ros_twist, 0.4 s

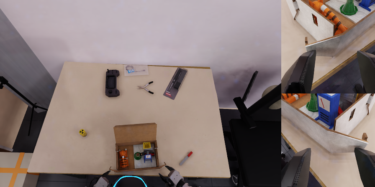R 167 -160 62, 58 70 -43, 77 -64 -1, 50. L 130 113 64, 75 -51 -42, -57 -82 -1, 48. Camera 67 -23 1098, 48 1 -87, 5 -100 2

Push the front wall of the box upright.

right_twist: {linear: {x: 0.053, y: 0.027, z: 0.001}, angular: {x: 0.00, y: 0.00, z: 0.00}}
right_gripper: {position: 0.050}
left_twist: {linear: {x: 0.058, y: -0.011, z: -0.001}, angular: {x: 0.00, y: 0.00, z: 0.00}}
left_gripper: {position: 0.050}
